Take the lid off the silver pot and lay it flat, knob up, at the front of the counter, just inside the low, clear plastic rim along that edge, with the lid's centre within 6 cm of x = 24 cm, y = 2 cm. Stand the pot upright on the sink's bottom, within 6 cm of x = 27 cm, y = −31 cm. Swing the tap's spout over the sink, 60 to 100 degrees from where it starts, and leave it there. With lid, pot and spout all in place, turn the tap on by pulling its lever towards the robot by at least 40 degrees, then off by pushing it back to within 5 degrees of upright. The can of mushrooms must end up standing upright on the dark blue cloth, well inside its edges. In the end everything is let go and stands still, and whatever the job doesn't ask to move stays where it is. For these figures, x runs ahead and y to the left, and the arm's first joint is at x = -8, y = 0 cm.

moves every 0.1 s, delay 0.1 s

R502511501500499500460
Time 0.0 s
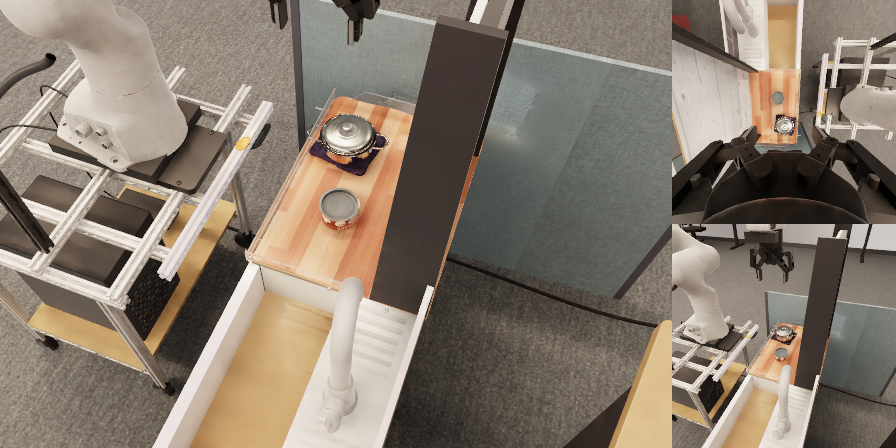C556 R496626403500600497406501534085e384547446

R503521502500499500460
R506544503500498500460
R508565505501497501465
R510583508501495502479
R511592509502495503491
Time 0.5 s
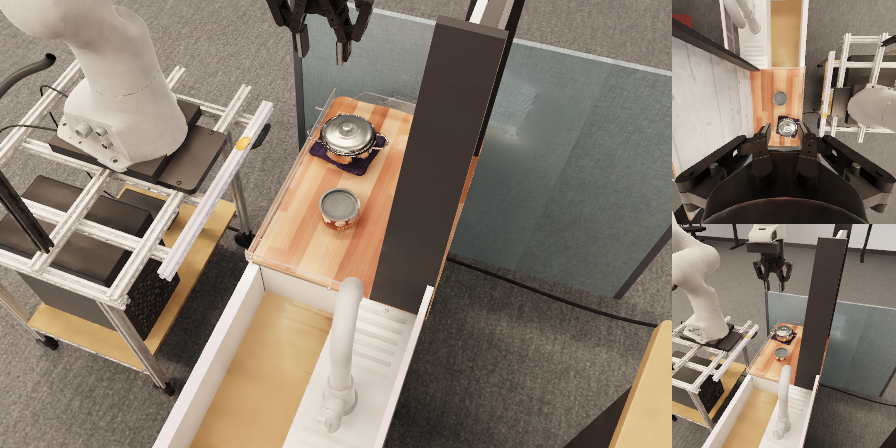C556 R498639403503600496406504533034e389545444

R512594510502494504500
R512593510502494504500
R513590509502495503500
R513587509502495503500
R512580508502495503500
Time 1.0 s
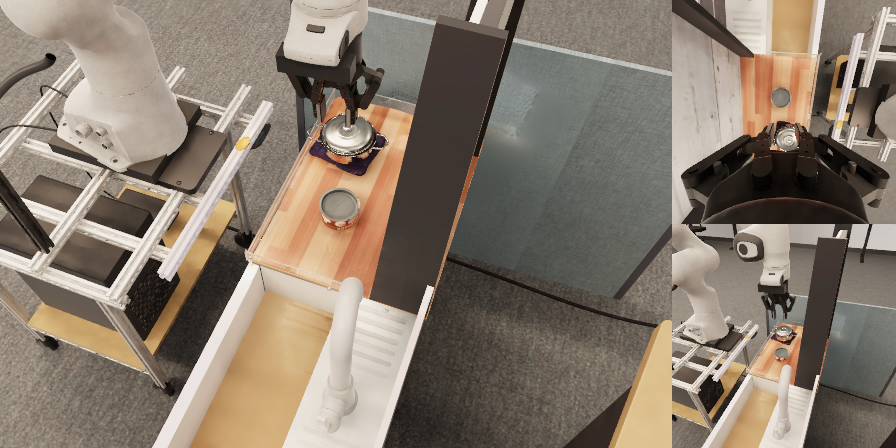C556 R502667405502600497404503528034e408540437

R510573508502495503500
R509561507502496503500
R509551506502497503500
R509538505501497502500
R509528504
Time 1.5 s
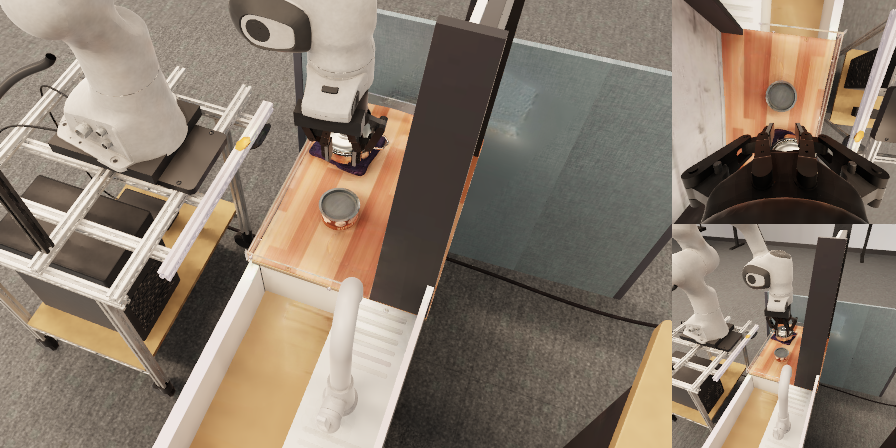C556 R504690407500600498403501524034e433540428

R507518503
R505511503
R504507502
R503505502
R503505502
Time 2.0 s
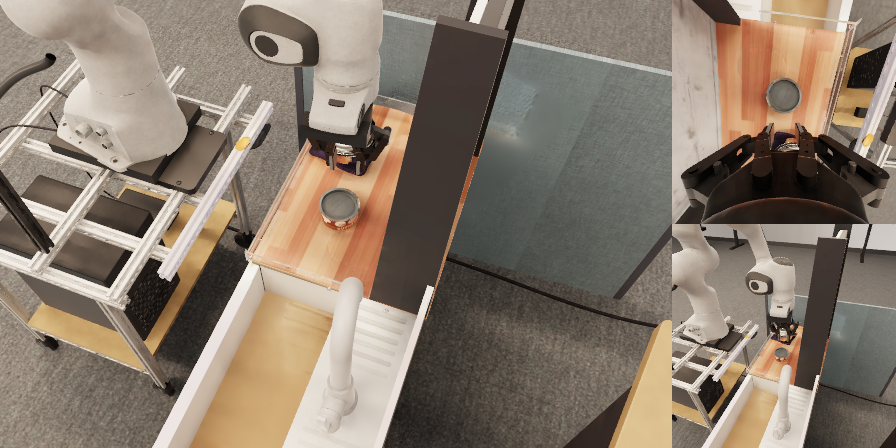C556 R505694407500600498403500524034e441542426

R502505503
R502505502
R501505501
R501504500
R501503499
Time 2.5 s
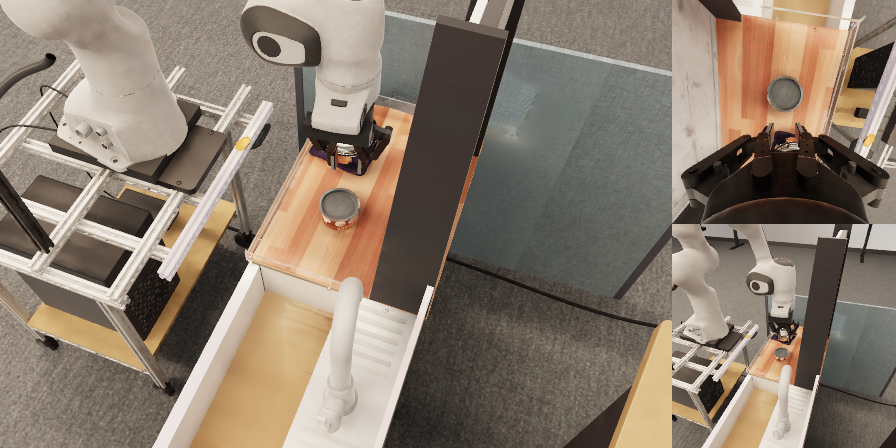C556 R506695408500600499403500522034e442542426

R500501499
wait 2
R499498499
R499498499
R499498499
R499498499
R499498499
R499498499
R499509500
R499519500
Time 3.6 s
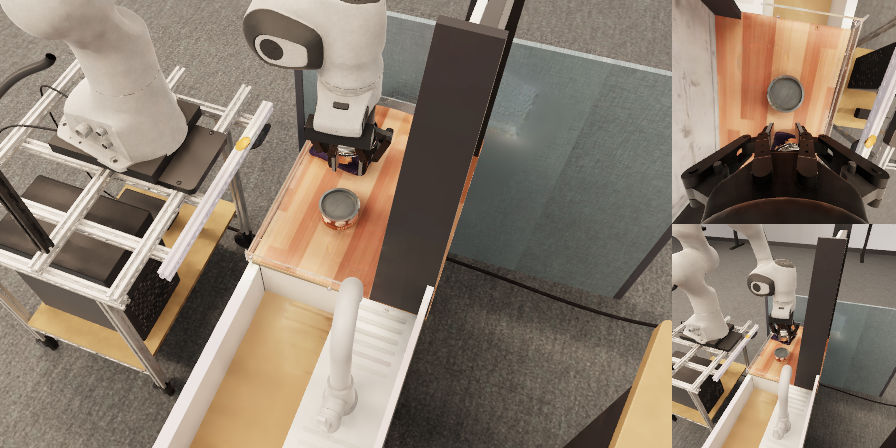C556 R506696408499600499402500522034e444543425

R498531500
R497541500
R495539495
R495532491
R497520484
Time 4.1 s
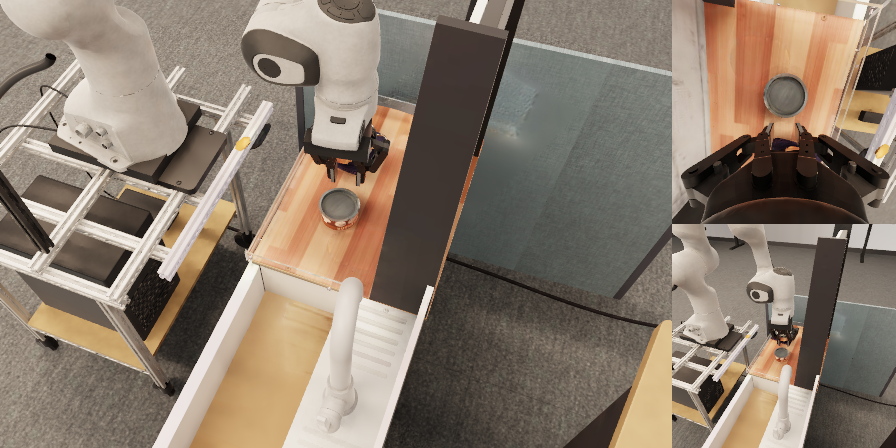C556 R505704407501600498402501521034e451546422

R499510479
R498504471
R497502466
R494502463
R493503462
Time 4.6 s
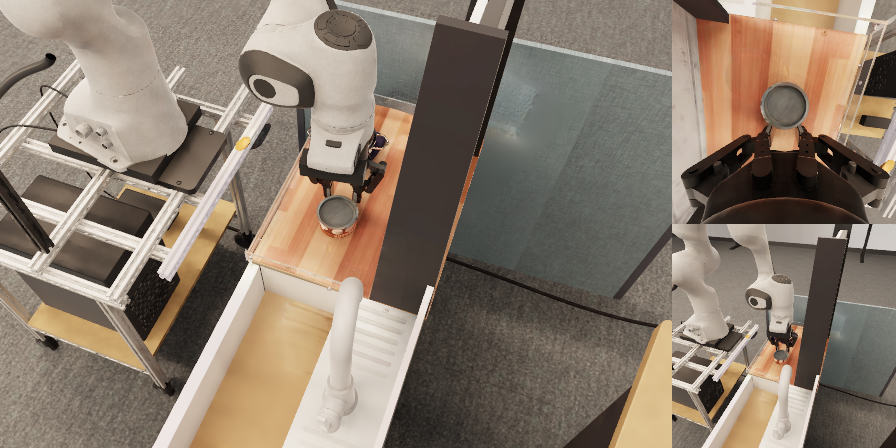C556 R504707399500600498403501522034e455548418

R494504469
R495504476
R497505487
R498506494
R501496506
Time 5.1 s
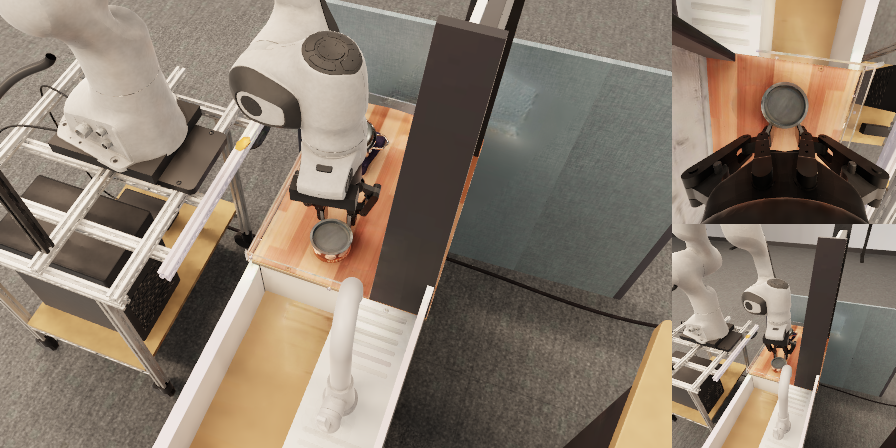C556 R501706389501600498403502523034e453548414

R502485514
R504468531501498502509
R505451546501498501509
R504439561500499500508
R500434572
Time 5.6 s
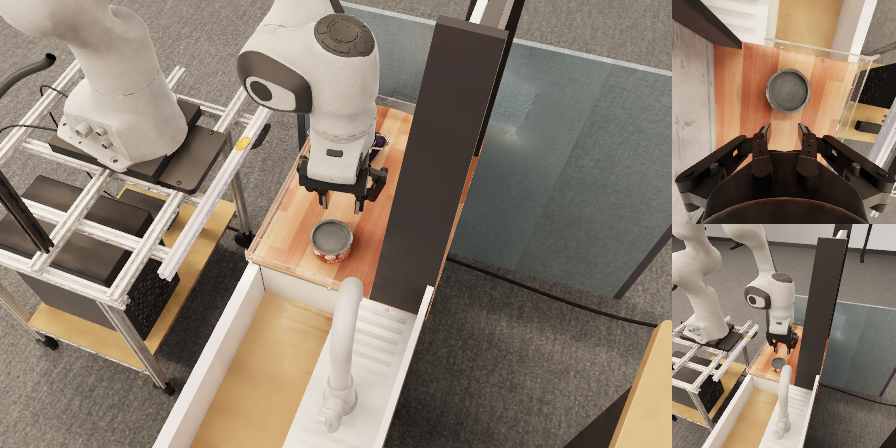C556 R504701395499600499402500519043e448545419

R495445575500501500500
R492459573
R491480563
R492495553501503500500
R492504539502504501500
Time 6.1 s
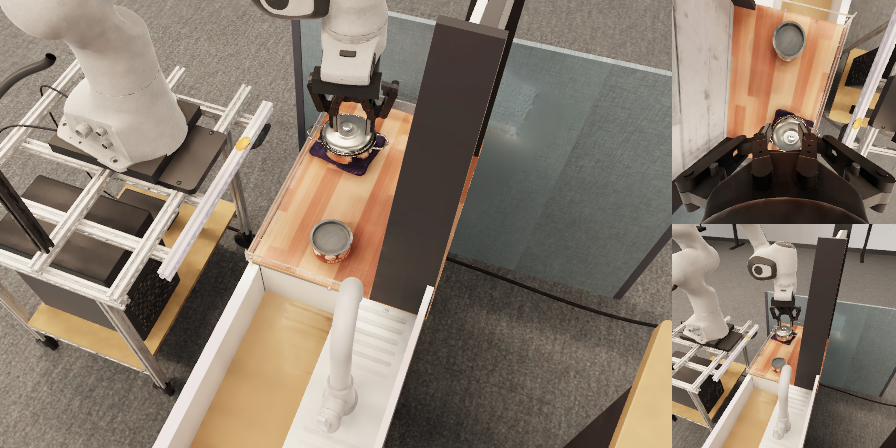C556 R508684420501600497401501515043e429539433

R493507529502504501500
R495506518502504501500
R496505512502504501500
R496505508502504500500
R496505508502504500500
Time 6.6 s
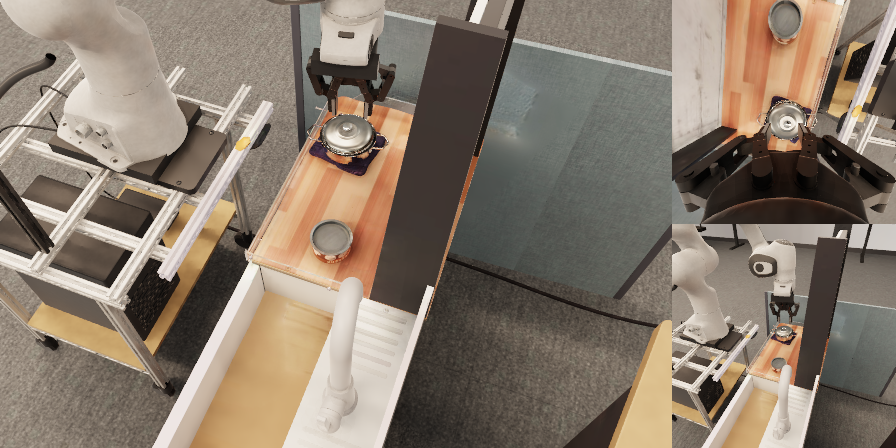C556 R507684427500600497401501515043e429539435

R496505508502504500500
R496505508502504501500
R497504507502503501500
R498503505
R500502503
hold
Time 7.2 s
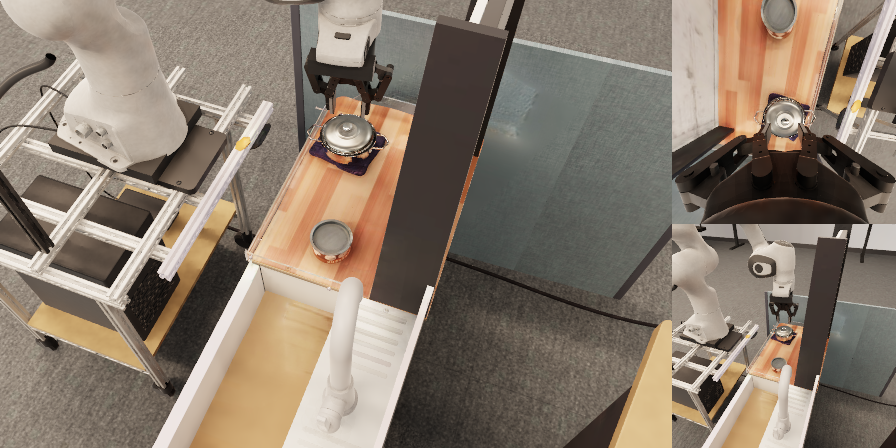C556 R506685429499600499402500519043e429539435

hold
hold
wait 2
R501509500
R501519501
R501527501
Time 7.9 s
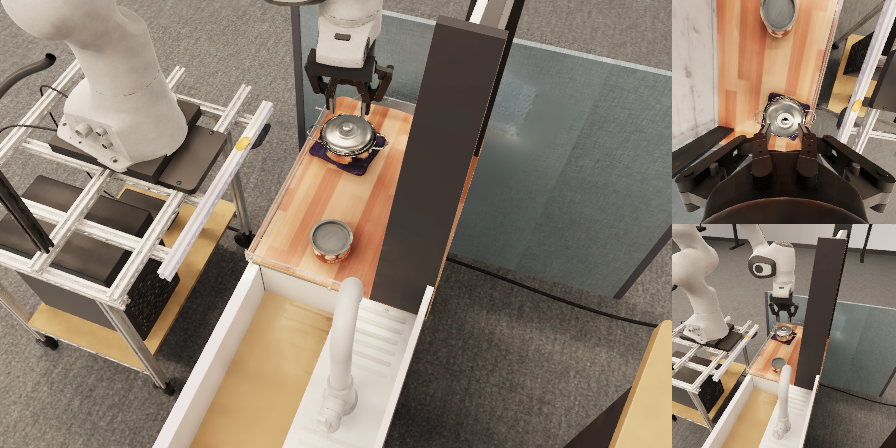C556 R506687429500600499402500519043e432539434

R499532500
R498527499
R499520497
R501512495
R503506493
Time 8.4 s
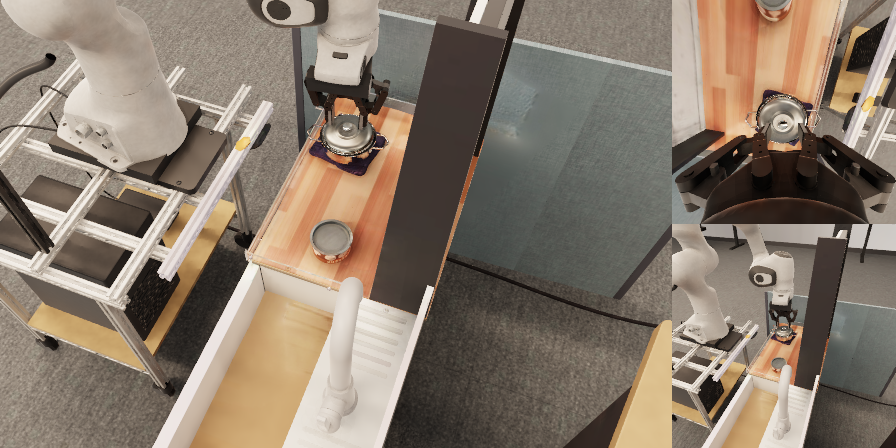C556 R505695431499600500402499520043e441541432

R505503492
R505502492
R504502492
R504502493
R504501493
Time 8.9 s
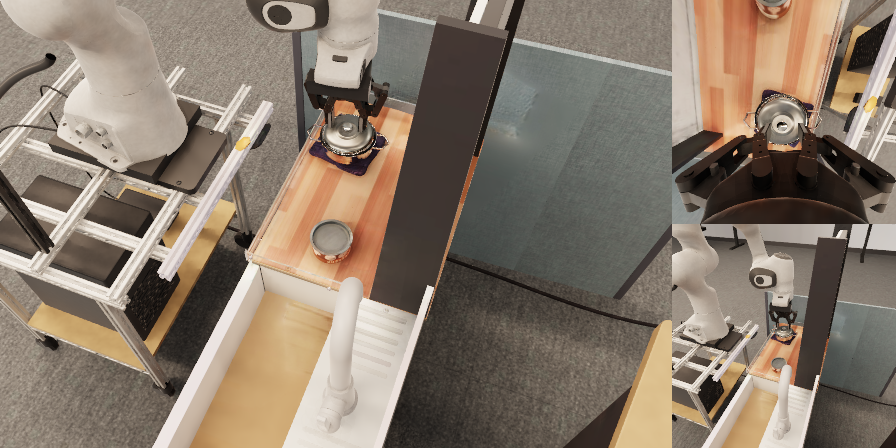C556 R505696431500600500402500520043e442542431

R504501493
R504501493498499500460
R503501493499499500460
R502501495499500500460
R498503498500500501473
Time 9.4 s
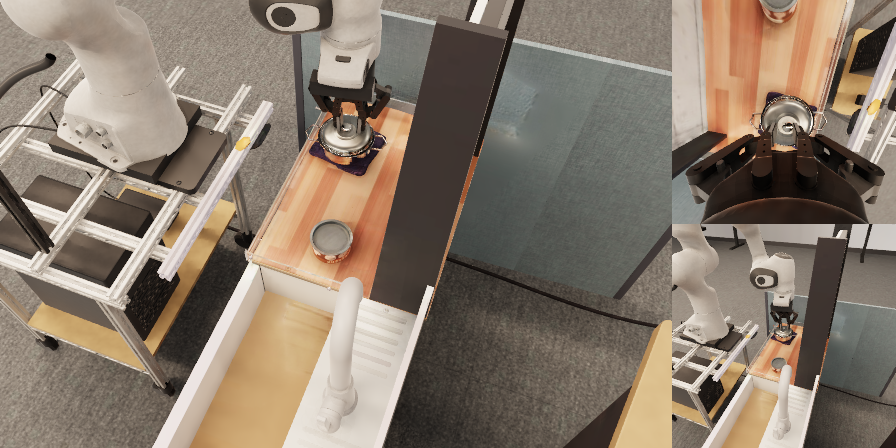C556 R507696430501600499402501519022e443542431

R495503500500499501484
R496503500500500501484
R495493500500500501484
R494484500
R491476493
R488469487
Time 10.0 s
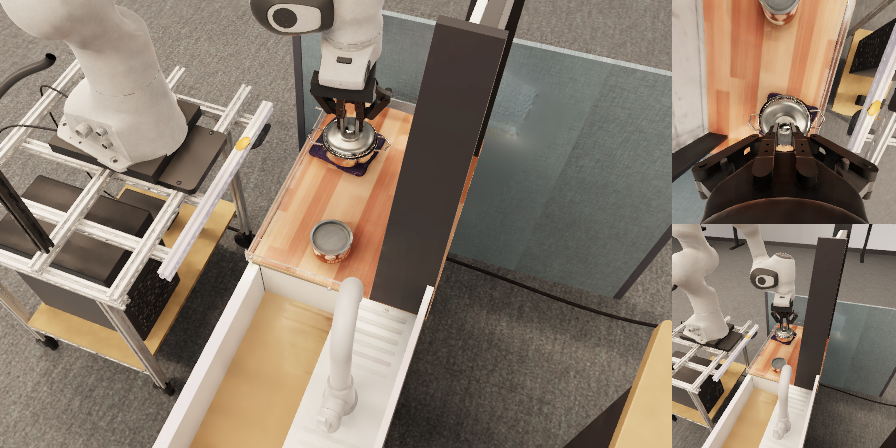C556 R507696429500600499402500520017e442542430

R483470469
R480473453
R476479445500499497490
R475483445
R479491457
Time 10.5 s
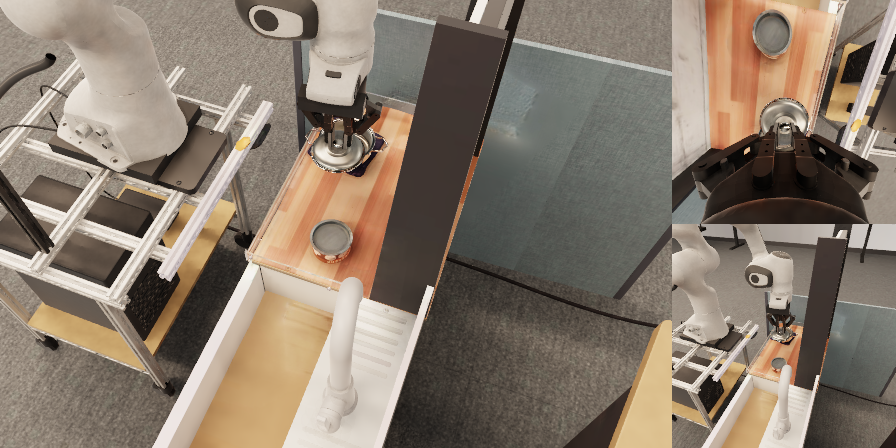C556 R500692413497600499402497520017e435540430

R485496469500499497490
R492500484500498497490
R498503495499498497490
R501502501499497497490
R503501502499497497490
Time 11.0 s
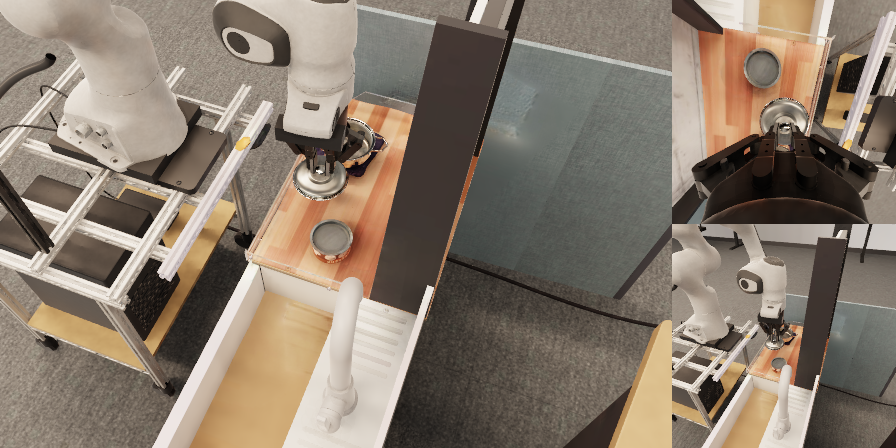C556 R495693405497600499402497521017e434540427

R503498502499498497490
R504496501499498497490
R504494501499498497490
R504493501499498497490
R503494501499498497490
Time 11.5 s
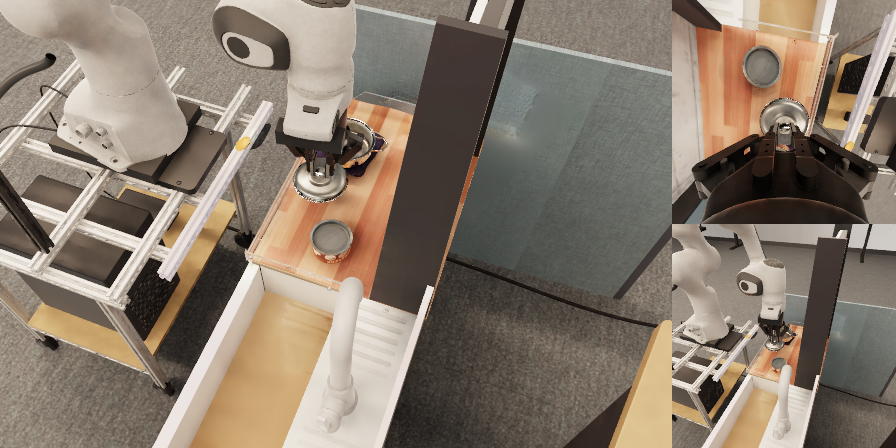C556 R495695405498600499402498520017e436540427

R501494502
R500495502
R499495501
R499495501
R499496500
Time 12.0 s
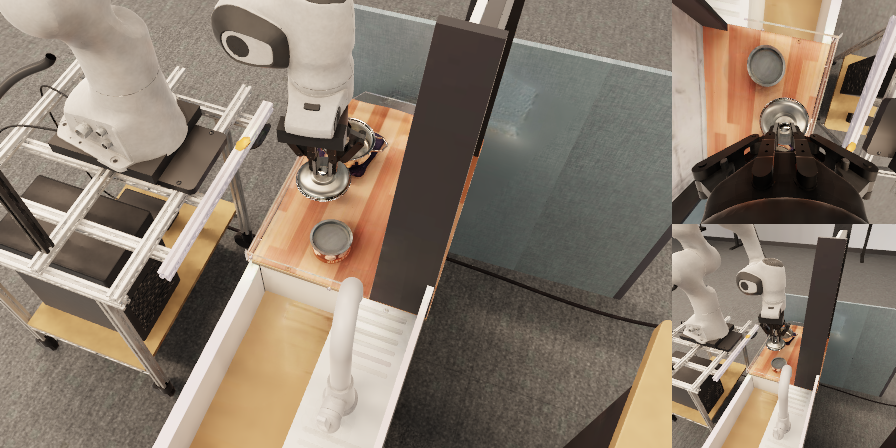C556 R496694405500600498402500519017e435540427

R499497500
hold
hold
hold
hold
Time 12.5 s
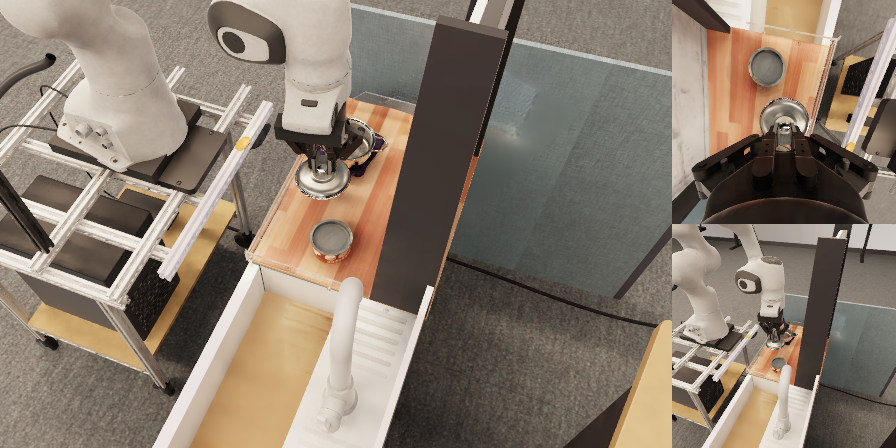C556 R496693405501600498402501518017e434540428

hold
R501511500
R502521500
R502531500
R503540500
R502540499
R503536499
R505527498
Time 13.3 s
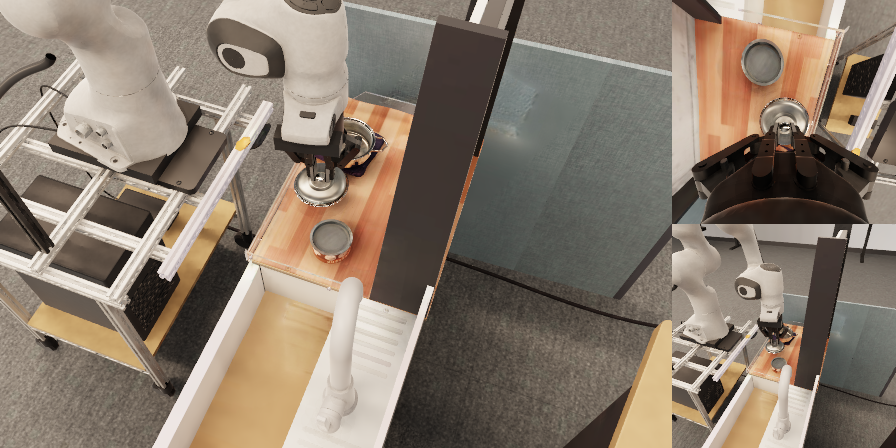C556 R495700406501600498401501517017e441542424

R508520498
R510514499
R509512499
R509511500
R508510500
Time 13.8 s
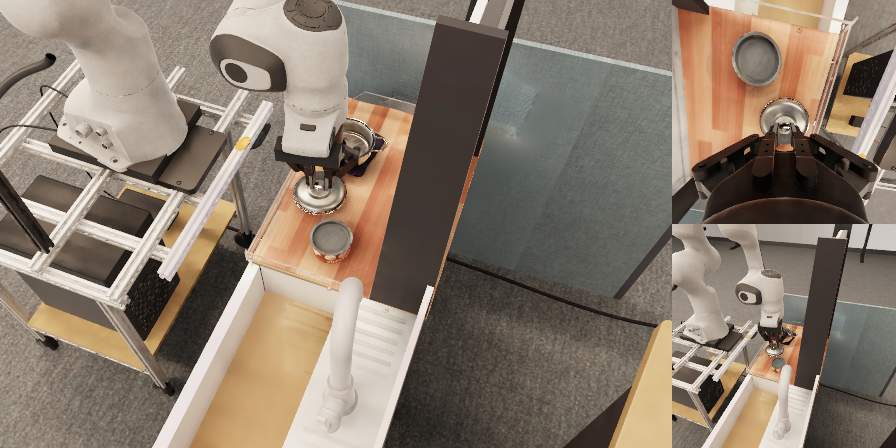C556 R494704405500600499402500517017e447544421

R507510499500502500516
R507510499500502500516
R507510499500502500516
R506509499500502501508
R503497499501509502500
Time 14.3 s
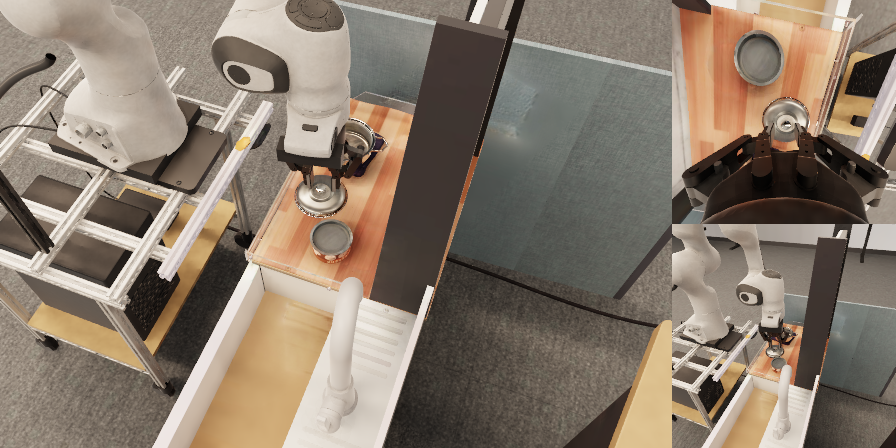C556 R496705405500600498402501518033e448545421

R502483500502516503500
R502466503502525504500
R503451505503533504500
R509448513502537503500
R514450520502539503500
